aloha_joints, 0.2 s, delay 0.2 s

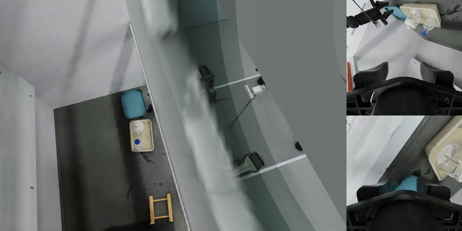R joints 3 105 -77 -2 32 59, 476 -283 52, 60 0 -80, 66 57 49, 47. L joints 8 98 -83 -82 67 66, 428 148 248, 48 -86 -20, 72 51 -47, 66. Camera 522 328 1325, -13 -37 -92, -94 33 0
[0.138, 1.714, -1.449, -1.426, 1.170, 1.157, 0.77, 0.051, 1.825, -1.343, -0.036, 0.558, 1.029, 0.55]

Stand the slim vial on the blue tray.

[0.138, 1.714, -1.449, -1.426, 1.170, 1.157, 0.77, 0.201, 1.789, -1.300, -0.171, 0.363, 0.755, 0.56]
